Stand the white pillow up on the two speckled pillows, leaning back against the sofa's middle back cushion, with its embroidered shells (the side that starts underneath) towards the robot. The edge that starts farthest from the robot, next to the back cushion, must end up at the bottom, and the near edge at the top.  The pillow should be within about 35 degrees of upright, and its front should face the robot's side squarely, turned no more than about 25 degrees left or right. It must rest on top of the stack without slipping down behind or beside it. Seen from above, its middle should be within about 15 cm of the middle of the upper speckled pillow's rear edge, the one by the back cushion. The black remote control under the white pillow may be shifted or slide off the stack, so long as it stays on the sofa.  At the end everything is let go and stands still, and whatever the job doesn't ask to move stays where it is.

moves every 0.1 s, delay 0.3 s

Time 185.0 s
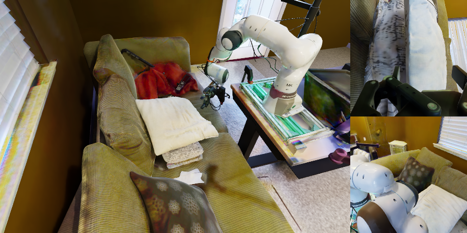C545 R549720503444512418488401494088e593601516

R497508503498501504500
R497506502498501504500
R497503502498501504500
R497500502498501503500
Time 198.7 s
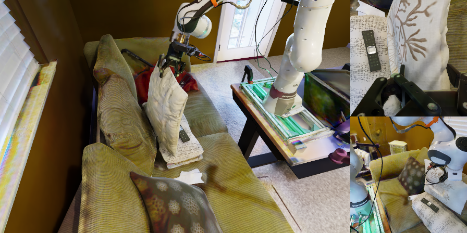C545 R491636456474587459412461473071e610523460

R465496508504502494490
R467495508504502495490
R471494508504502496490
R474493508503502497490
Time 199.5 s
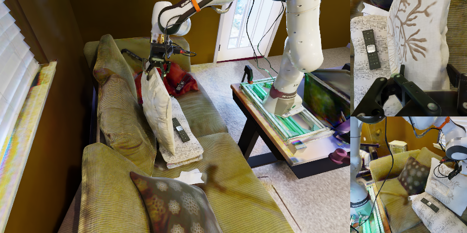C545 R477638454487591462407475473071e596532461

R483492508503501499490
R486492509503501500490
R488492509503501501490
R490492509503502502490
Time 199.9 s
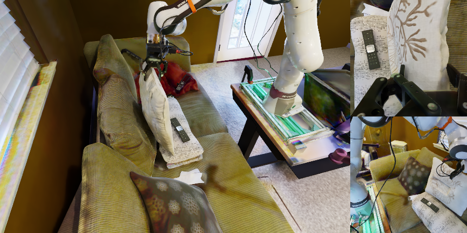C545 R475638454489592462406478473071e593534461

R491492509503502502490
R492492509503502502490
R492492507502501502490
R495495505
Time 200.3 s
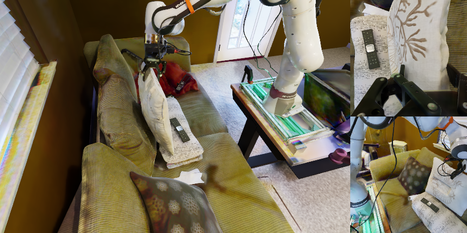C545 R473638455490592463406479473070e591535461

R497498502
hold
hold
hold
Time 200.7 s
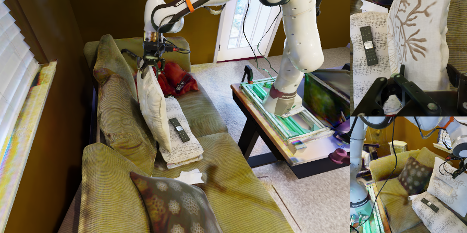C545 R472636456488593465406478473070e591535461

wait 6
R490505499501501496490
R482510498502501492490
R482510497502501491490
R478512496501501490490
R478512496501500491490
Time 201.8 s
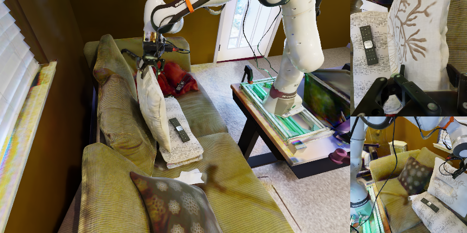C545 R471637456490593466406480474070e589537461

R479510497501500491490
R483507499500500493490
R486506499500500494490
R489506499500500495490
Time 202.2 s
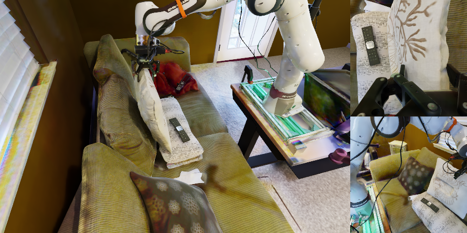C545 R465640455497595468404488475070e583544461

R491507499500499495490
R493506499500499496490
R493508499500499497490
R493509498500499497490
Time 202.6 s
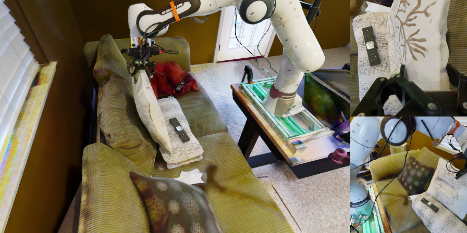C545 R462642455501595468403492475070e578551461

R493510498501499497490
R494510498
R495509498
R497508499
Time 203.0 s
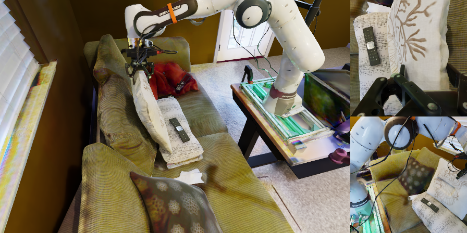C545 R461642455503595468403495476070e576554461

R498508499
R498508500
R498508500
R499507500
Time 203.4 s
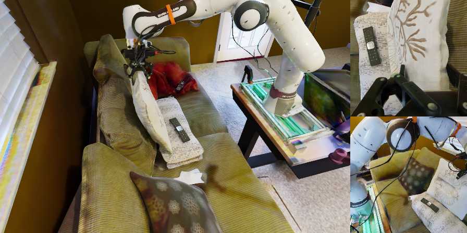C545 R460643454504595469403496476070e575556461

R499507500
R499506500
R500505500
R500505500
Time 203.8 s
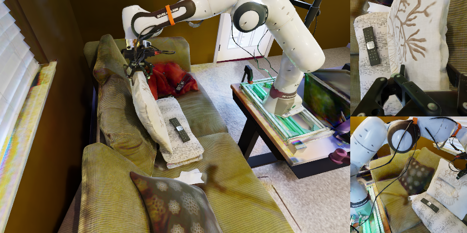C545 R459643454504595469403496475070e574558461

R500504500
R500504500
R500504500
R501504500
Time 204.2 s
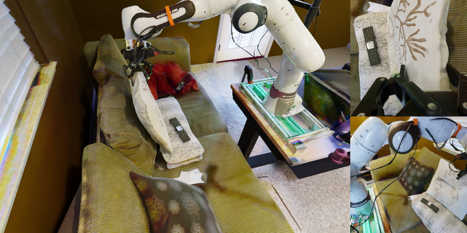C545 R459644454505595469403497475070e574558461

R501503500
R501503500
R501503500
R501503500
R501503500
R501503500
R501503500
R501503500499500500518
R501503500499500500518
R501503500499500500518
R500502500499500500511
R501497500
R502496500
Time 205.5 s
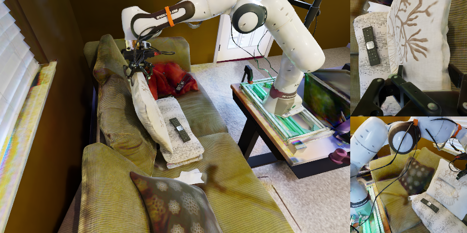C545 R459645454505595469403497475086e573559461

R502496500
R502496500
R502496500
R502496500
R502496500
R502496500
R499484502498500504500
R495472503497500507500
R496456506497500510500
R499445507497501512500
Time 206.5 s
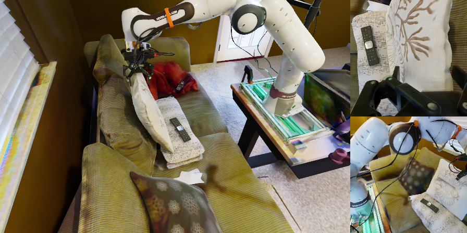C545 R459645455504595469403496474088e574558461

R517446509496501514500
R535451511495500515500
R544465510496500513500
R547477507497500510500
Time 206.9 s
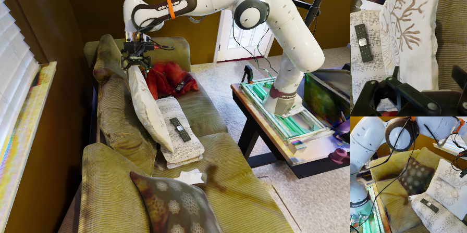C545 R455632458493594466405484475088e578551463

R543487502498501507500
R535493498499501505500
R528495497499501505500
R522496497499501505500
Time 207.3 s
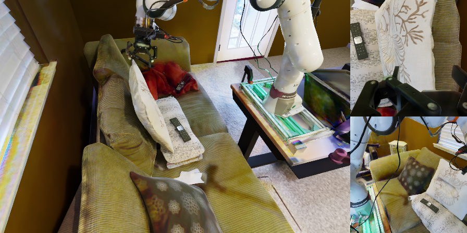C545 R463622463483591463407473475088e589538464

R519495498499501504500
R517494499500501504500
R515493499500501504500
R514493499500501504500
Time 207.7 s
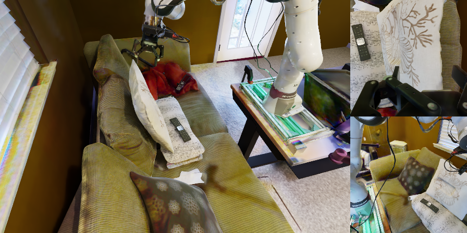C545 R469621463480590462408469476088e596532463

R511495498500501503500
R509496497
R506497497
R505498496
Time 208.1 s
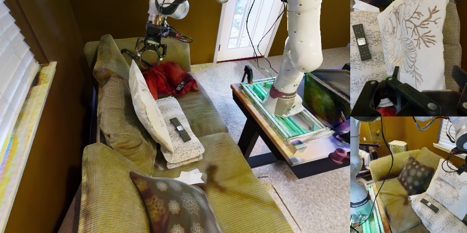C545 R472620464478590462409468476088e599530463

R504498497
R503498497
R503497497
R503497498
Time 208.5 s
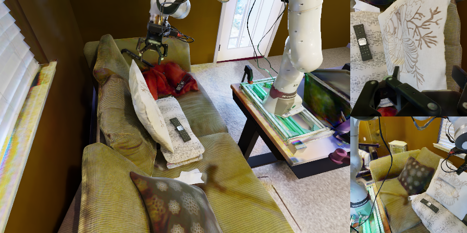C545 R473620464478590462409467476088e600529463

R502498499
hold
hold
hold
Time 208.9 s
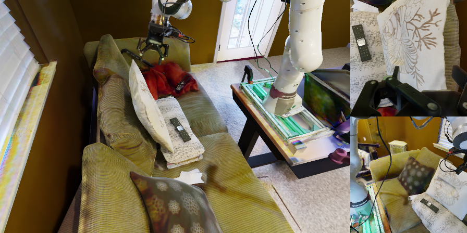C545 R474619463477589462409466476088e601528462

R498501500
R498501500
R498501500
R498501500
R498501500
R498501500
R498501500
R498501500
R498501500
R498501501
R498501501
R498501501
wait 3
R498499500
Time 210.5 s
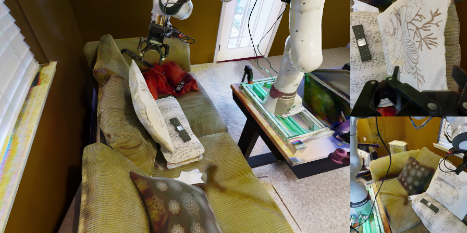C545 R474620463477589462409466477088e602528462

done
